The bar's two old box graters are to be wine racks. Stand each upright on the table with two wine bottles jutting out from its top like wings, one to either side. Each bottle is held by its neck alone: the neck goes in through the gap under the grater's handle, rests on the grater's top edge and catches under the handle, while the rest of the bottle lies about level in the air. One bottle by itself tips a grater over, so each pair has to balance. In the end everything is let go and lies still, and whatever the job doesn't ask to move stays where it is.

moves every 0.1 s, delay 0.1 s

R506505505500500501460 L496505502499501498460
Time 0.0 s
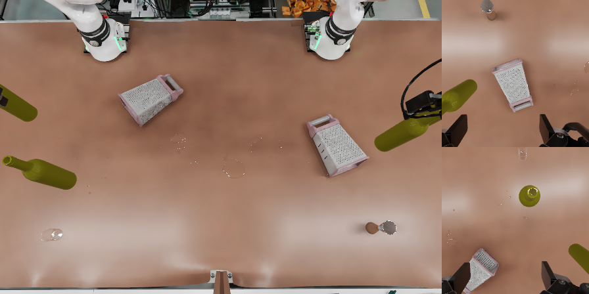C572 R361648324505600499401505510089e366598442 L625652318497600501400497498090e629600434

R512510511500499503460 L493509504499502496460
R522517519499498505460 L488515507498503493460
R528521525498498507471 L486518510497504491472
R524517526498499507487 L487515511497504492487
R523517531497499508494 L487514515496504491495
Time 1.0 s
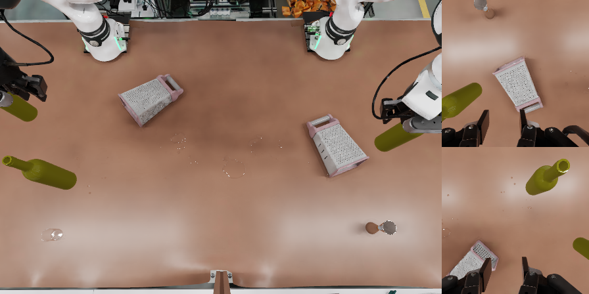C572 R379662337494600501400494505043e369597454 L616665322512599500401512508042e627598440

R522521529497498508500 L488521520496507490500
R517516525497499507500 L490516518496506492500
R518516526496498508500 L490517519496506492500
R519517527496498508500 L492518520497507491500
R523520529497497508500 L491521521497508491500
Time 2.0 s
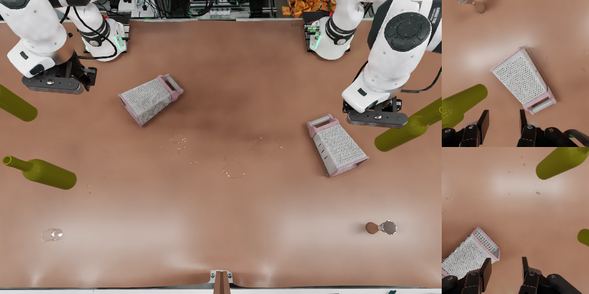C572 R398679354480598502402481497043e372597465 L608684332529596496408529526042e625597447

R517516522496497507500 L495516519497509494500
R518517523497496506500 L496516520497510494500
R521519525497496507500 L495519521497511494500
R516515520497496506500 L496514519498509495500
R517516520497496506500 L497515519498510495500
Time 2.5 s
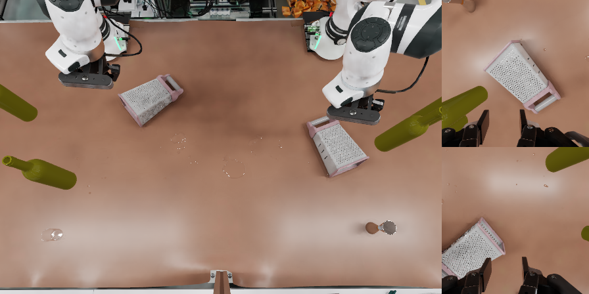C572 R408687363474597502404474491043e373598467 L604693338534594493414534537042e624597450

R518517520497495506500 L497515519498511495500
R521520522498495506500 L497518520498513495500
R517516517498495505500 L498514518498511496500
R518518517498495505500 L498514519499512496500
R521521516499494505500 L498514519499513496500
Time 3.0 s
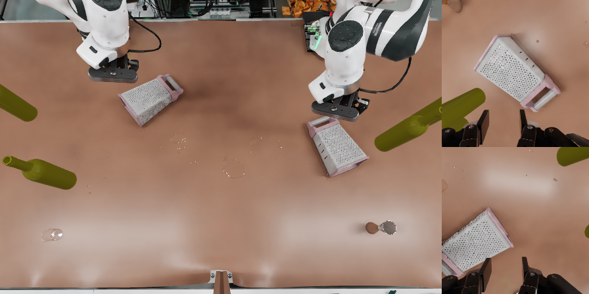C572 R416694372469595501406469485043e374598467 L602702344538592490420538546042e624596452

R525525518499494505500 L498517520499515496500
R521521513499495504500 L499512517499512497500
R522523513500494504500 L499513518499513497500
R523524514500493504500 L499513518499514497500
R527527516501493505500 L498516519499515497500
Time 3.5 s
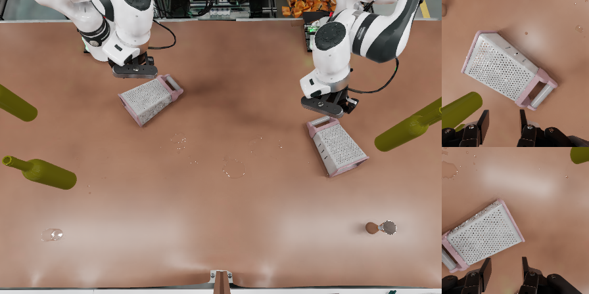C572 R425702380465594500409466477043e376598465 L601711349539591487428539557042e624596453

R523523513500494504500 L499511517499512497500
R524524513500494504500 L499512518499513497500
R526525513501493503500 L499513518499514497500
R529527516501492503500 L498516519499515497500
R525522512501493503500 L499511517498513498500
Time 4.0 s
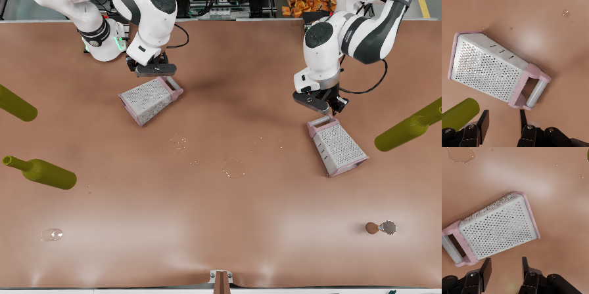C572 R433711388461592500413463468043e379598459 L599719355540590483437540567042e623596454

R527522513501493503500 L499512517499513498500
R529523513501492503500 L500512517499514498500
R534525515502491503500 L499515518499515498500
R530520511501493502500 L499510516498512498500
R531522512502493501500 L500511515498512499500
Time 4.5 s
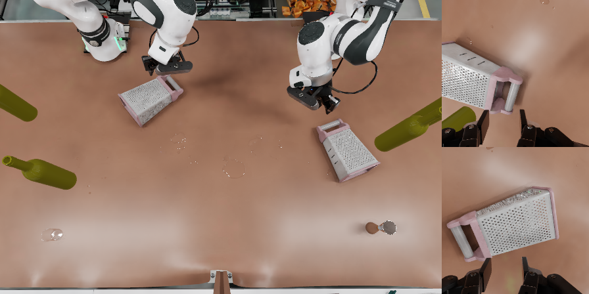C572 R442721396457590498418460458043e383599451 L598728361539590479448540575042e623596455

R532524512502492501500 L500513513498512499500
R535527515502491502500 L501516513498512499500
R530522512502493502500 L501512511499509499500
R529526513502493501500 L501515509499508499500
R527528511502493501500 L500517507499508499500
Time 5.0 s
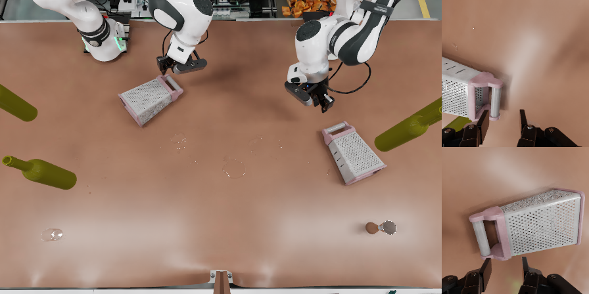C572 R450729402455589496424460449043e388601441 L599734365538589476458540581042e623596454

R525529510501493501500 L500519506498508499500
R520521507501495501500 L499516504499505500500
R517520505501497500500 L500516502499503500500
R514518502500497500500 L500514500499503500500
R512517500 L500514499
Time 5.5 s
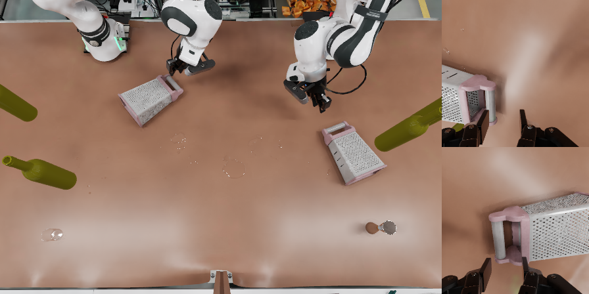C572 R455738407454589496428460443043e393605432 L600739367538588472464542584042e622597452

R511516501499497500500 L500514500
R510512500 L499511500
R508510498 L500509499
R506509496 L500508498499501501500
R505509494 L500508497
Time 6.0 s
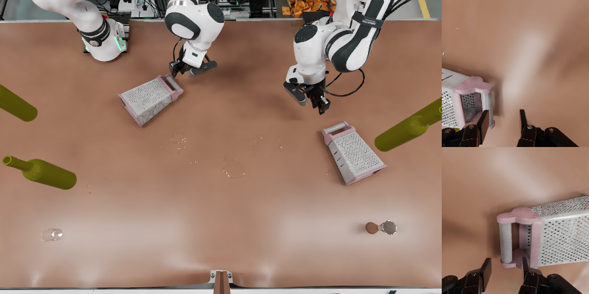C572 R455743408453588496430460440043e395607429 L600743367538588472466541584042e622597448

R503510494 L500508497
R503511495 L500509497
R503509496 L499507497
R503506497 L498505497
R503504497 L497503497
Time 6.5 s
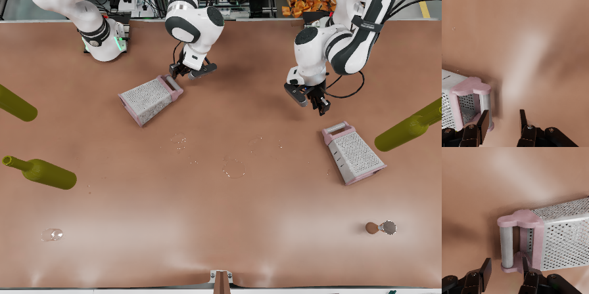C572 R455745408453588496430460440043e396608427 L601745367538588472466541584042e621597447

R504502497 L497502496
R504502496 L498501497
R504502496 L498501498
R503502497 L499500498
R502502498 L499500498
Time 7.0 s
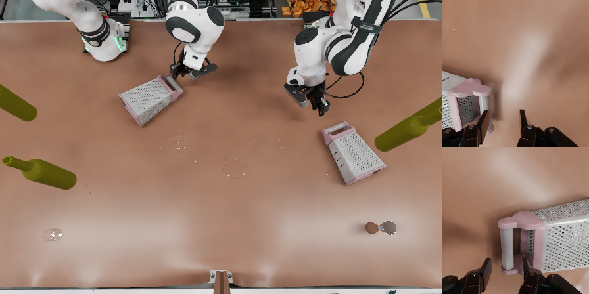C572 R456745407454589494430460441043e396608427 L601746366537588471466542584042e621597446

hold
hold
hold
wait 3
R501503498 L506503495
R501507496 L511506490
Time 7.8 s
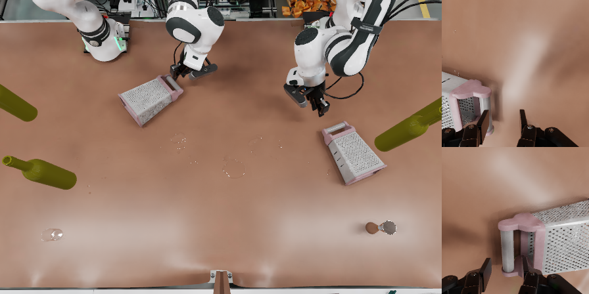C572 R456746407454589494430460441043e397609426 L601746366537588471466542584042e621598445

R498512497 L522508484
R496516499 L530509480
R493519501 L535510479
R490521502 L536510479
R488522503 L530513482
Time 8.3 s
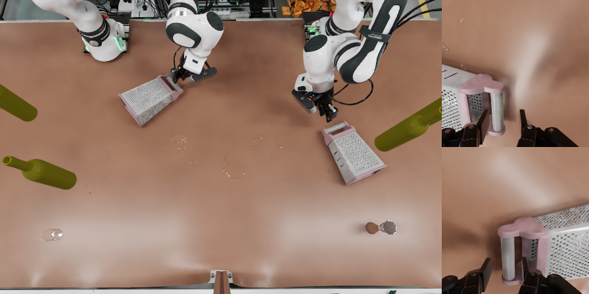C572 R455751405454589494430460441043e398611424 L611748359537588470466543584042e623599440

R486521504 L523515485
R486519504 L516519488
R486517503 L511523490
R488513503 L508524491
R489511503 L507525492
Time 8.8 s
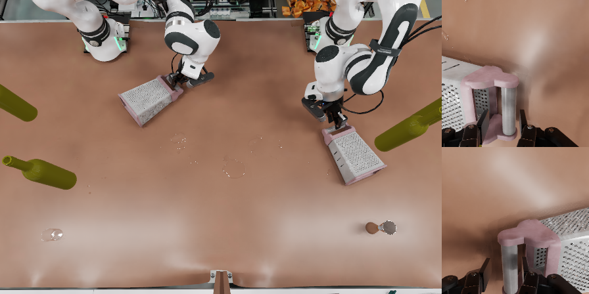C572 R452759405454589495430460441043e400613420 L619754355537588470466543584042e625601431

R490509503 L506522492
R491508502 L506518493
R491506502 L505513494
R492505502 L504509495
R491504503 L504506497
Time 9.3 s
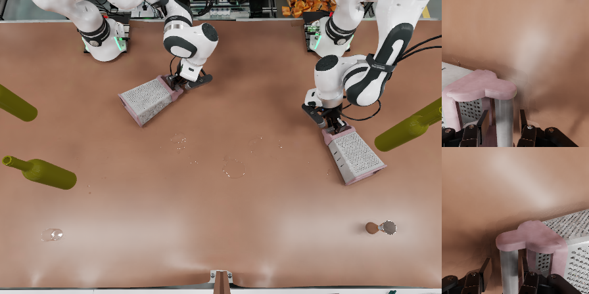C572 R450762405454589495430460441043e400614419 L621761353537588471466542584042e625604423

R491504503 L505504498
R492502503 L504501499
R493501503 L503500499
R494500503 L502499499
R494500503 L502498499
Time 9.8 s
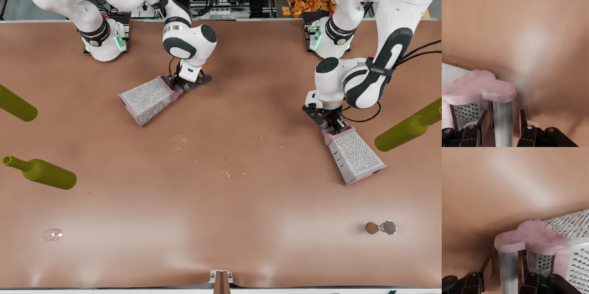C572 R450762406454589495430460441043e400614419 L622763353537588471466542584042e625605421

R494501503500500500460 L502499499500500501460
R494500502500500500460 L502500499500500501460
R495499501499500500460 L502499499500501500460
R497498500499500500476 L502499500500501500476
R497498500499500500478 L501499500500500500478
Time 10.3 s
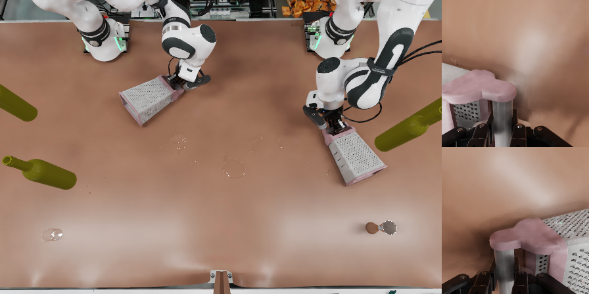C572 R449763406454588495430460441023e400614419 L622763352536588471466542584023e626605421

R497498500499500500478 L501499500500500500478
R497491501499500500478 L501493502500500500478
R497484501 L502486504
R498476501 L502478505
R499469500 L502470505
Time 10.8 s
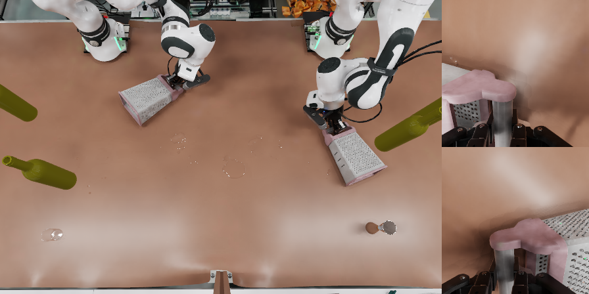C572 R448762406454589494430460441023e400613420 L622763352536589471465541584023e626605422

R500466501 L502466505
R499466501 L503464505
R497473501 L503468507
R496479501503499502490 L503475508
R496485501503499502490 L503480509
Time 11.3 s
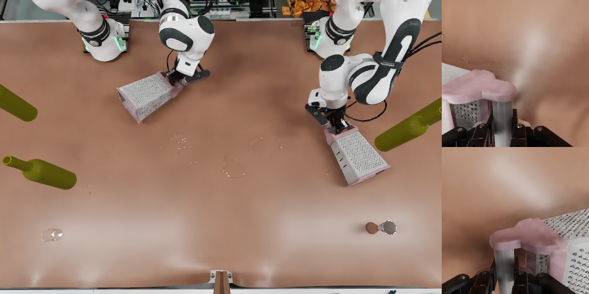C572 R449756406455589492429459443023e397610425 L622757351536589471465541584023e626603426

R496488502504499502490 L502484509
R497488502503500502490 L502486508
R499488502503500502490 L502486507
R500489500 L501485505
R501491499 L501486502
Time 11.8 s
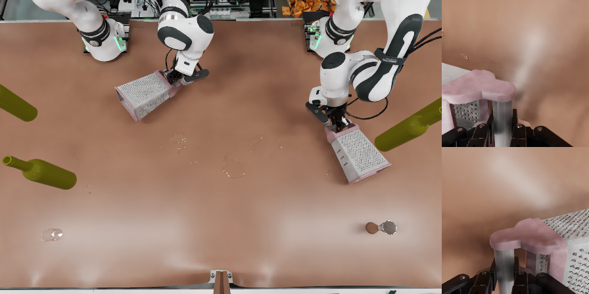C572 R447754407454589494430459441023e396609426 L622756353536589472465540585023e626602429

R503494499 L500489500
R503497499 L500493499
R503500499 L501498499
R503502499 L501502499
R502502500 L501503498
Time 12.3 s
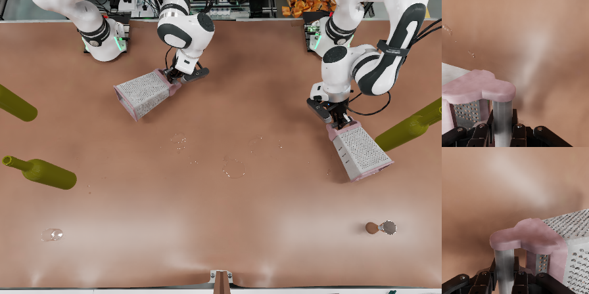C572 R448752407454588494430459441023e395608427 L622752354536589470466542584023e626600434

R501503500 L501504498
R501503500 L500504498
R501503501 L499504498
R501503501 L499504498
R501503501 L499504498
R501503501 L499504498
R501503501 L499503498
R501503500 L499503497
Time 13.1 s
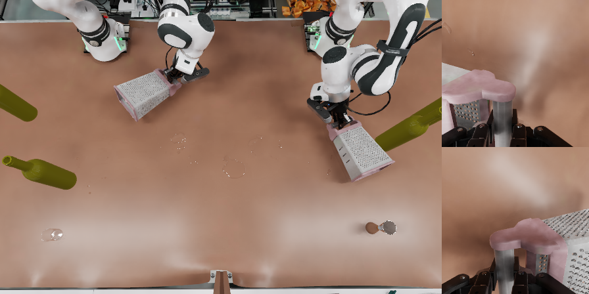C572 R448752407454588494430459441023e396608427 L623752354537588471466542584023e626600433

R501502500 L499502496
L499501497
L499500498
hold
hold
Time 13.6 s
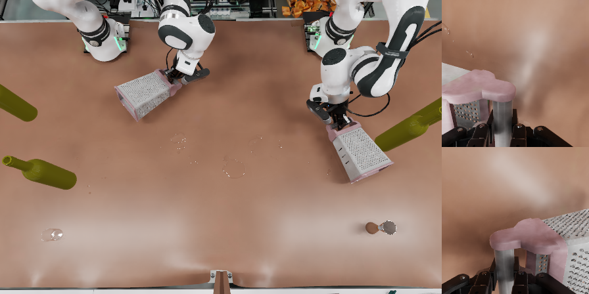C572 R448753407454588495430460441023e396608426 L623753353536589471466541584023e626601432

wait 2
R504496494501501498490 L494495498500497500490
R508492488502502497490 L488492495500493500490
R514486481504504494490 L478486490501489500490
R517481476506505492490 L471481486501487500490
R519476471507507490490 L465478483503485501490
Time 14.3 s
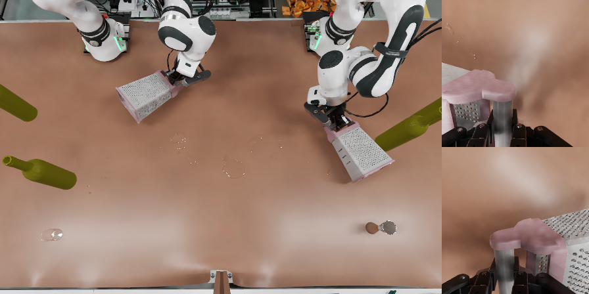C572 R452751403457590499426464442023e395608425 L618750352538589477456540580023e624601432

R521472468508507488490 L462476482504483502490
R516475474506506490490 L471482485504486502490
R516472475506506489490 L473484484506486504490
R517469476506506488490 L473486485508485506490
R514472481505504489490 L479490486508488506490
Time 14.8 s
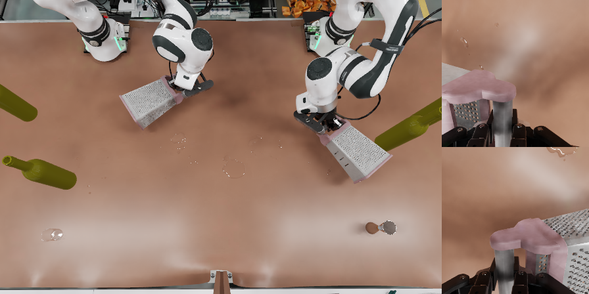C572 R460743393470595513417481447023e391608423 L605742347537592490438533571023e621601431

R515467478505505487490 L475486483509487507490
R517463476507506485490 L471483483510485510490
R520458474508507482490 L466477481512483512490
R521455470508507480490 L465473478512483514490
R520455470507508480490 L465470476512483515490
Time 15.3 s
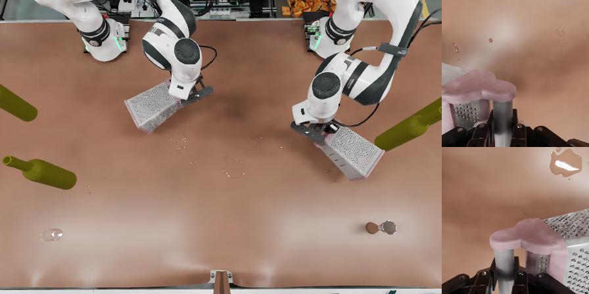C572 R468732383491596526412504453023e387607422 L592734343524597509421514560023e620603427

R520455471507508480490 L466470475511483516490
R520457473507508481490 L467470474511483517490
R521459474507508481490 L467471473510483517490
R521461475506508480490 L466471473509482518490
R521463475506508479490 L465472472509482518490
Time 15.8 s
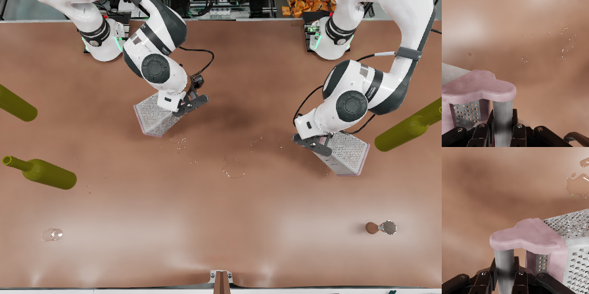C572 R477718373519591536412532465023e382606421 L577722337498597524409488541023e621606421

R520467475506508480490 L466473472508483518490
R520470475505508480490 L467475472507483517490
R515478481504506485490 L477483477505486513490
R517481481504506485490 L477484477504486513490
R519483480504507483490 L473483477504485514490
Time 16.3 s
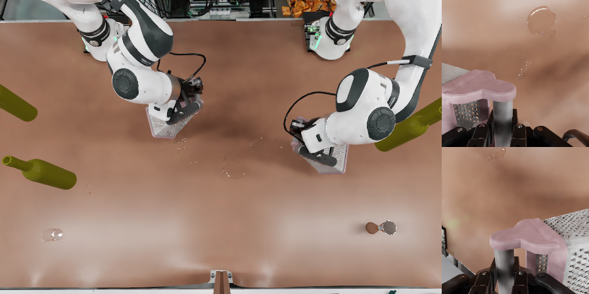C572 R482708366541582540419552475023e379606420 L563712330472592529409465524023e622609416

R518486482503506485490 L478485479504486511490
R517487479503507484490 L476485475503486512490
R518488477503508483490 L472485472503486514490
R517489478502508484490 L475488473503487513490
R517490478502508484490 L472490470502488514490
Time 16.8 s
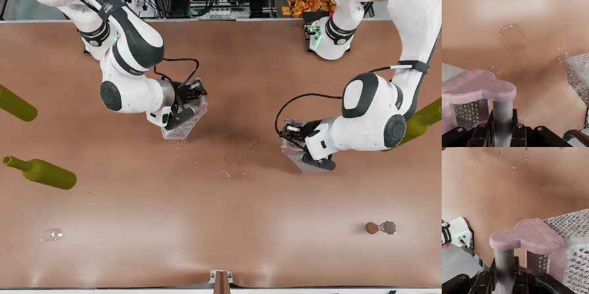C572 R488703362558571541429568483023e377608417 L551705326452583528415448510023e623611413

R517491478502508484490 L469491468502489516490
R516492479502508485490 L470491468501490515490
R516494479502508484490 L468493466501492516490
R515495478502508484490 L466493465500493517490
R514496479502508484490 L467494465500494518490
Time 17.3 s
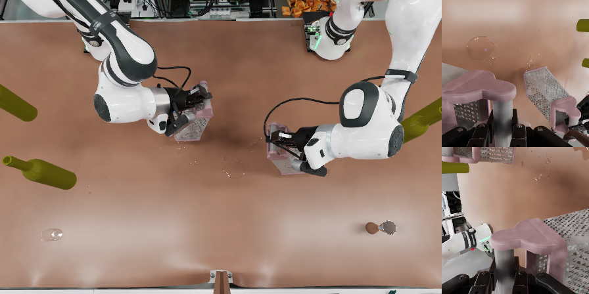C572 R493700357572557539441580490023e375610413 L537701319435572525426432502023e623615407

R514497479502509484490 L466496463499495518490
R514498479501509484490 L465498462499495519490
R513499480501509484490 L465499462499496519490
R512500481501508486490 L464501461500496519490
R512502481501508486490 L463502460500496519490
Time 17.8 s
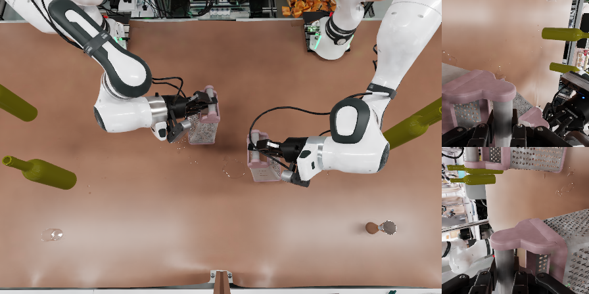C572 R498699352584541535457590495023e372614407 L522699312420555524443418500023e622623399

R512501482501508488490 L464502460500496518490
R512501481501507489490 L463503459499496516490
R512501481501507490490 L462504459499496515490
R511500482501506491490 L465504462499496512490
R510501482501506492490 L468506465499496510490
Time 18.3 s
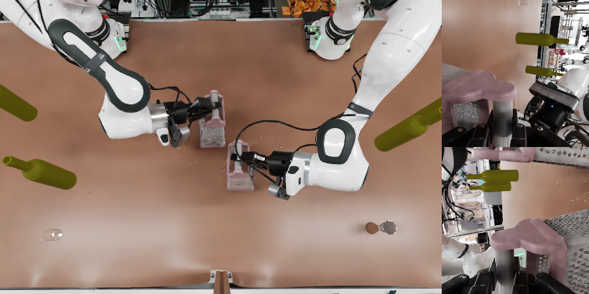C572 R502700349590530532469595498023e371619401 L508699303411539524460408500023e620636390

R508502484500505494490 L473507468499496508490
R508502485500505495490 L477506470499496506490
R506501487500505497490 L486504474500496504490
R506502489500505498490 L489505477500496503490
R506503490500504499490 L492507479501497502490
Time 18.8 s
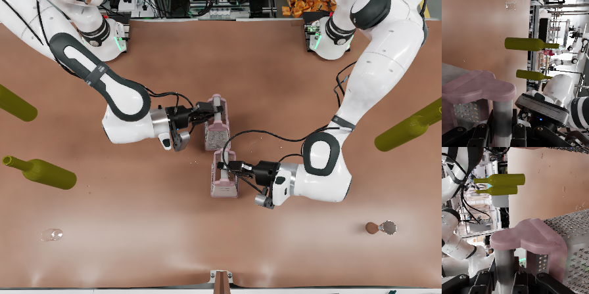C572 R503702347592526530473596499023e370622397 L500701298409533524466406501023e615647385

R506504490500504499490 L494508481501497501490
R506503491500504499490 L496508484501497500490
R505505491500504499490 L498510487501497500490
R504506492500503499490 L501511488502497499490
R504506492500503499490 L502511489501497499490
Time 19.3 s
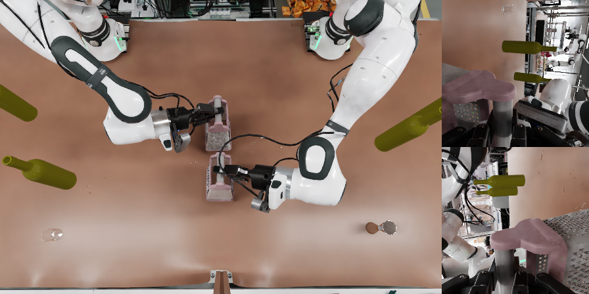C572 R503703346592525530474596499023e370623396 L497703296408531523468405501023e613651384

R504506491500503499490 L502511488501497499490
R504507491500503500490 L502512489501497499490
R503506491499503500490 L502510489
R503505492499503500490 L502509489
R503504492499503500490 L502507489
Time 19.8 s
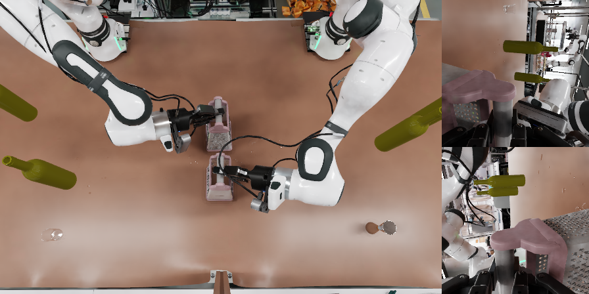C572 R504705346592524530475597500023e370625395 L497705296408531523468405500023e613652383

R503503492499503501490 L502506489
R503503492499503501490 L502505489
R502503492499503501490 L502505489
R502502494 L502505489
R502500496 L501505492
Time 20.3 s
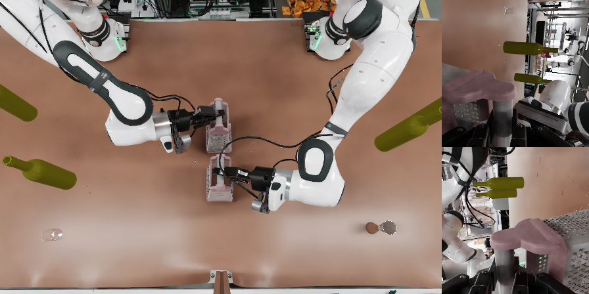C572 R504706345592526528473596499023e370625395 L498705294407531522469405500023e612653383

R501499498 L501504495
R501499499 L500503498
R501498500
R501498501
R500498501
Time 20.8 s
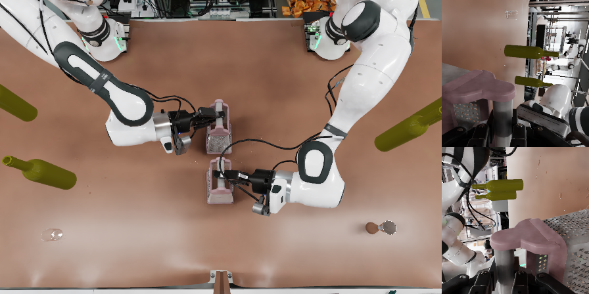C572 R505706344593526527474596500023e370625394 L498706293407531521468405499023e612654383

hold
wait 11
R499503502 L501502501
R499506502 L501504501
R499509501 L501508501
R500513501 L500512501
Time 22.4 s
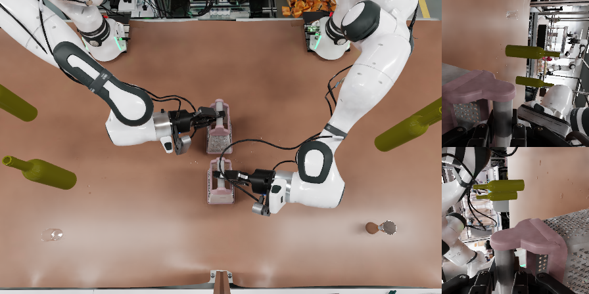C572 R505706344593525527474597499023e370626394 L498706293407532521467406499023e612655383

R499514500501500500490 L500515502
R499516500 L499516502
R499515499 L499516501
R500514499 L498515501
R500512499 L498513500
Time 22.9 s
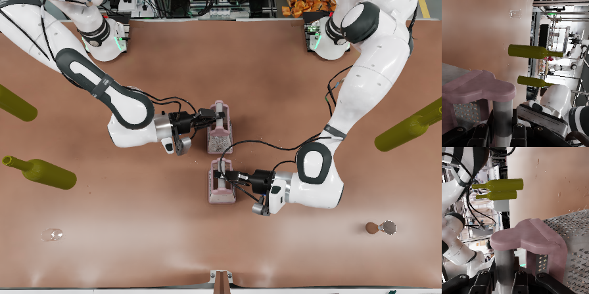C572 R504709345593524528475597501023e369628392 L498710293408532521466406498023e612655382

R500510498 L498512500
R500508498 L498509499
R501506498 L498509499
R501506498499500501522 L498509499498501501522
R501505499499500501522 L498509499498501501522
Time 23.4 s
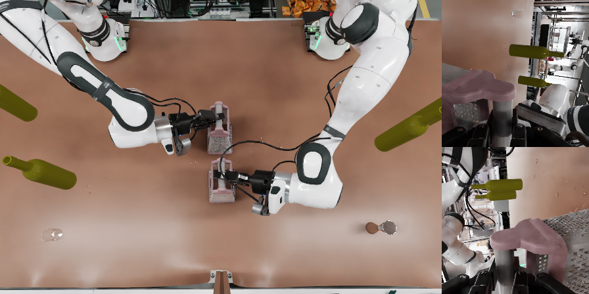C572 R504711345593523527475597501023e369629391 L498711293408532521466406497023e612656382

R501505499499500501522 L498509499498501501522
R501505499500500501513 L498509499498501501513
R501505499 L499507499
R501504498 L499505498
R500503499 L499504499
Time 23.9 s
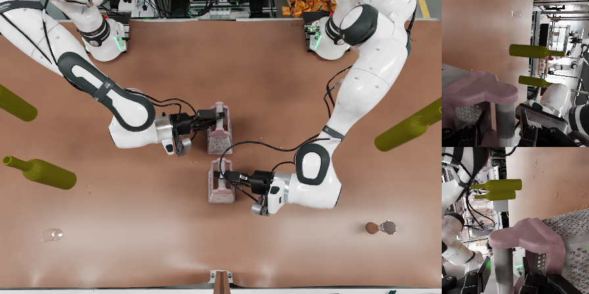C572 R504711344593524527475597500045e370629391 L498712293408532521467406499045e612657382

R500502500 L499504500
L499503501
L499503502
L500503503
R496500500 L504502502
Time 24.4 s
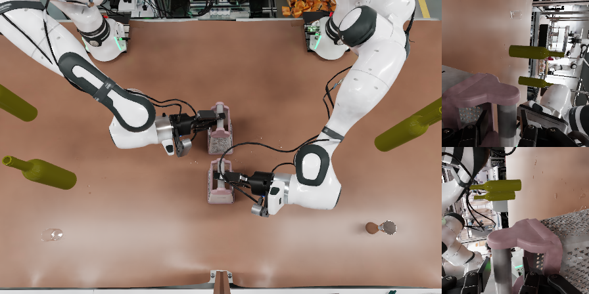C572 R504712344593524527475597500045e370629391 L498712293407532521467405500045e612658382

R493499499 L508500501
R483496496 L518497498
R475493495 L528493496
R464488490500500501500 L540488495501499498500
R455486487500501503500 L549482495501498497500
R450487482501503508540 L555481499502496492540
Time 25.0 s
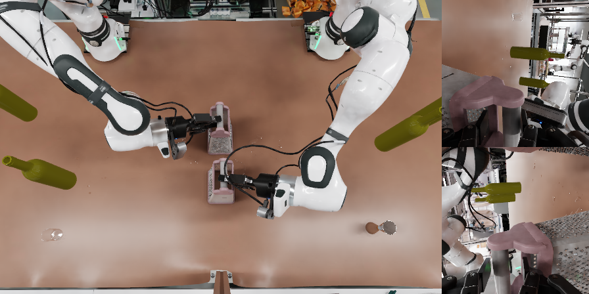C572 R499711339594523525476597501045e368628392 L504712289407532519467405499045e614656382

R449489482502504512540 L557481507503494488540
R454493482504506517540 L554485516504491482540
R461496482505507521531 L551490521505488477530
R467499480505509524518 L546493525506485474517
R471502475504511526505 L545494528506484472500
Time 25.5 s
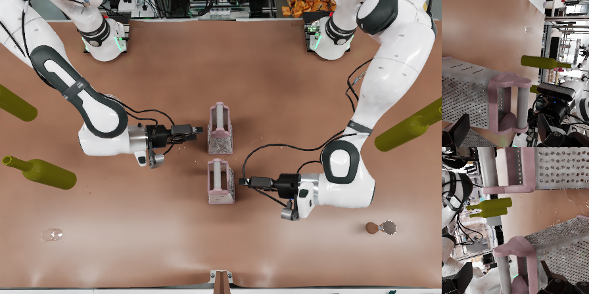C572 R485709327592536517462592510090e366622397 L519708288412546511453412494089e620642387

R474503472504511527500 L546496529506483472500
R475503469504512527500 L547497528506482471500
R475502467503512527500 L548497527505482472500
R474502466503512526500 L549497526504482472500
R473502467502512526500 L550497525503482473500
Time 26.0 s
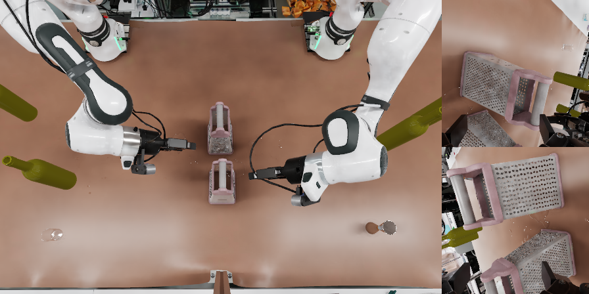C572 R477712314577563507437575522090e373618402 L531709293431572501429432480090e618624398

R471502467501512526500 L550497525503482473500
R470502468500511526500 L551496525502482473500
R469502469500511526500 L551496524501483474500
R468502471499511526500 L550495524500483474500
R466503473499510526500 L551495524500483475500
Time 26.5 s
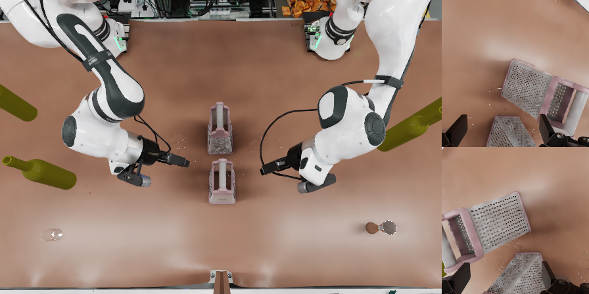C572 R468714302553585496420551532090e380618403 L544710298460592493414460467090e614615409

R464504476499509526500 L551495524499483475500
R463505477498509526500 L551496525499484475500
R461507479497509526500 L553496527499484475500
R461509479496509526500 L553496528499485475500
R460510482495509526500 L554496528498485476500
